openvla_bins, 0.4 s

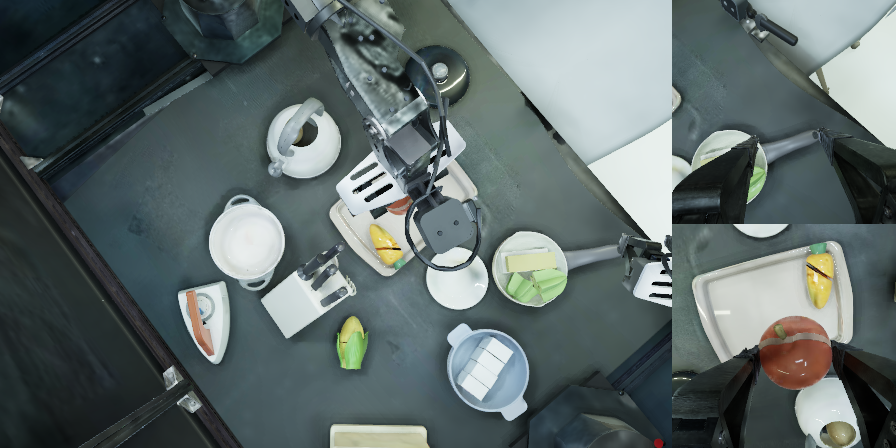R 87 -39 621, 16 28 95, -86 51 -1, 51. L 401 23 591, 3 -49 87, 100 8 1, 48. Camera 766, 0 -13 -99

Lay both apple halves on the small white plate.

183 186 158 118 108 77 121 147 135 124 128 131 139 201
